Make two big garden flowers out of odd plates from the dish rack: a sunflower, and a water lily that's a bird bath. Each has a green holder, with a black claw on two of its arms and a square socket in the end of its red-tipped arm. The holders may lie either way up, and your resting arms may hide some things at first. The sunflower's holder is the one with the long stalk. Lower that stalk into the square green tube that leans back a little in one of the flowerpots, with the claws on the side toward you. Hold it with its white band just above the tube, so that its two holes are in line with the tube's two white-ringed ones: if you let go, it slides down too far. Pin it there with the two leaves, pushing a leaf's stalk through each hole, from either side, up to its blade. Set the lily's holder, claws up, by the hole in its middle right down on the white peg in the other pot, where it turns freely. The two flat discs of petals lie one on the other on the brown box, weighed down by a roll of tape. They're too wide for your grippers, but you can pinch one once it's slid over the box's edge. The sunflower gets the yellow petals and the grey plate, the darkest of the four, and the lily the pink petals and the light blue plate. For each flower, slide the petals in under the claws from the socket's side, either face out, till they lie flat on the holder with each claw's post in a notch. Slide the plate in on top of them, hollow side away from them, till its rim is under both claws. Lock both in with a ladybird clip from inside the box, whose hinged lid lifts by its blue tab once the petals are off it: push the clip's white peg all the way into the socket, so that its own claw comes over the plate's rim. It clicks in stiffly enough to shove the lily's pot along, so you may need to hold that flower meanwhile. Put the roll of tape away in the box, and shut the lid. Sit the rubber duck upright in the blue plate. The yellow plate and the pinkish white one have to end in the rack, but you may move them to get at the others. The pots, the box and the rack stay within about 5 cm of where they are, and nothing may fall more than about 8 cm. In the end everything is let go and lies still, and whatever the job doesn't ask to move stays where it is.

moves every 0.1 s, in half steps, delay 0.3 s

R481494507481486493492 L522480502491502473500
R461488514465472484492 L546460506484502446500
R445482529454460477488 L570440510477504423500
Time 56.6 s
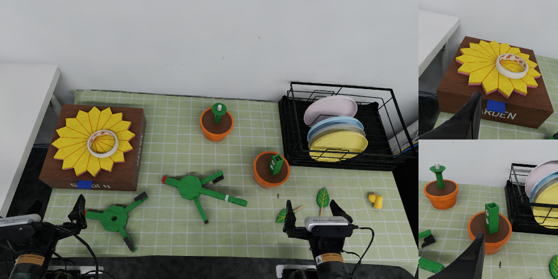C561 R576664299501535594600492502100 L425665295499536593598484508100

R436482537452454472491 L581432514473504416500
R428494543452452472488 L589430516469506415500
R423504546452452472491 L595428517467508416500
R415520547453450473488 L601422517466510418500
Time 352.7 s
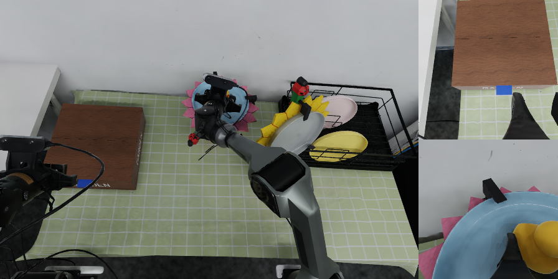C561 R524678389522554581597499474050 L425651309498582558600504498029

R506478502
R504478501
R503480503
R501484502504500501509
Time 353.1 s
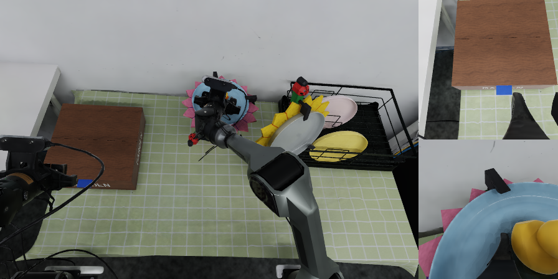C561 R524679389523555580596498473057 L425651309498582558600504498029

R499492502502500501509
hold
hold
hold
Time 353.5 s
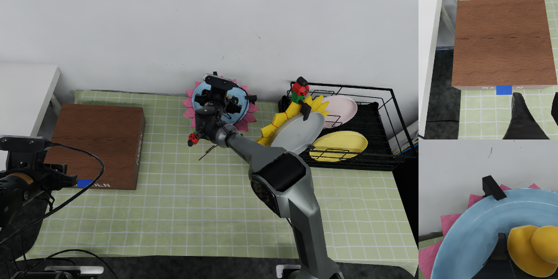C561 R525676389523554581596499473066 L425651309498582558600504498029

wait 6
R498488493
R497476487
R493454473
R491438462
R484430450
R482428445498498501500
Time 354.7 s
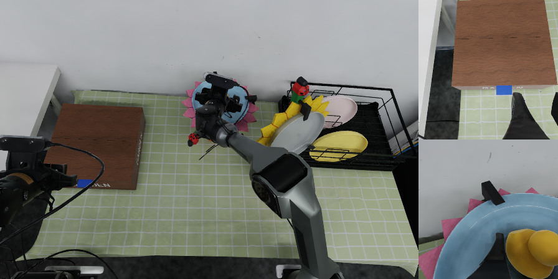C561 R525672388524553581596500472066 L425651309498582558600504498029

R478420434497494505500
R474414427497492510500
R477418423497490512500
R479426424499490512500
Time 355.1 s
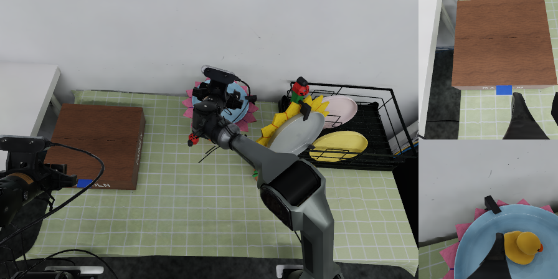C561 R522658381522553582596502473066 L425651309498582558600504498029

R485452442497492510500
R490474460497494505500
R494494478496496501500
R497506487
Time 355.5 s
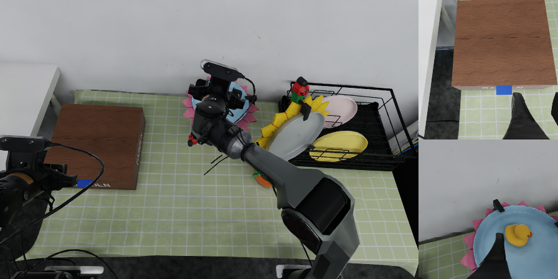C561 R518643370514553584597510477066 L425651309498582558600504498029

R498510491
R500510494
R500508494
R500508494
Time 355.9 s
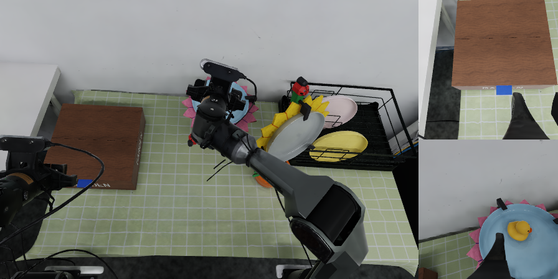C561 R517641368513553584597511478066 L425651309498582558600504498029

R499506496
R499504498
hold
hold
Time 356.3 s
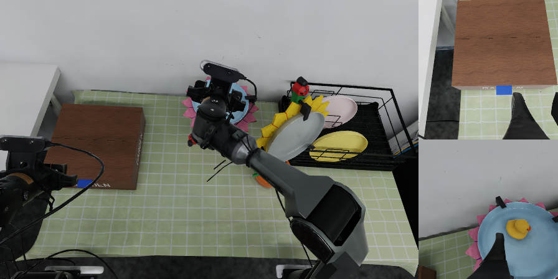C561 R518642367513554583597510478066 L425651309498582558600504498029

hold
hold
hold
hold
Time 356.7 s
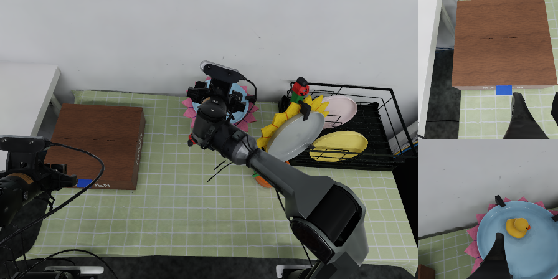C561 R518642367513554583597509478066 L425651309498582558600504498029

hold
hold
hold
hold
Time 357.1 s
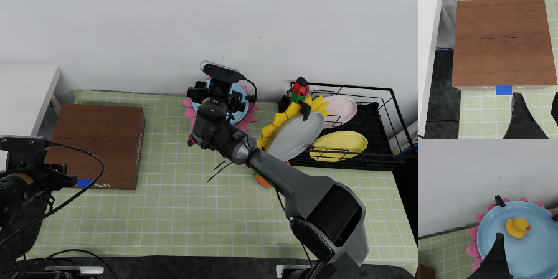C561 R518642367513554583597509478066 L425651309498582558600504498029

hold
hold
hold
hold
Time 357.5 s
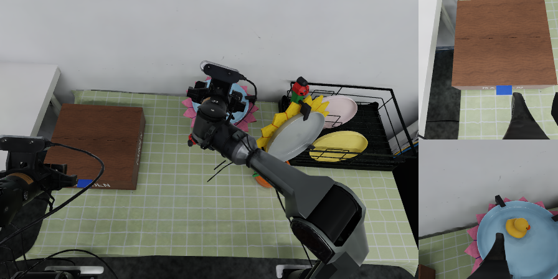C561 R518642367513554583597509478066 L425651309498582558600504498029

done
